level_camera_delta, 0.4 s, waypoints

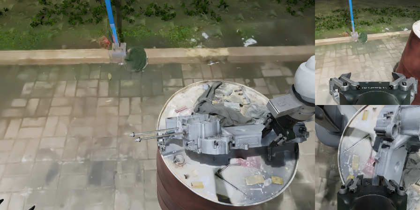R 353 641 314, 0 100 -1, -28 0 96, 35. L -413 695 143, 16 59 79, 98 -2 -19, 102. Camera 834, 0 81 58, 100 0 0

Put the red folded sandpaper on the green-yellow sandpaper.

R443505649500493500499
